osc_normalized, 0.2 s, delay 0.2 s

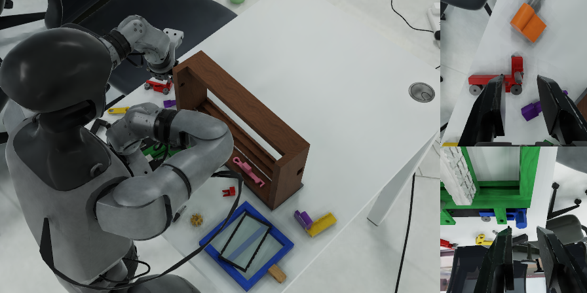R 134 111 66, 7 40 -92, -98 17 0, 24. L 369 211 32, 24 10 -97, 43 -90 1, 32. Camera -168 -475 1054, 40 38 -84, 69 -72 0

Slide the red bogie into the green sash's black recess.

[0.000, 0.000, 0.000, 0.000, 0.000, 0.000, 0.40, 0.003, 0.000, -0.011, 0.000, 0.000, 0.000, 0.21]
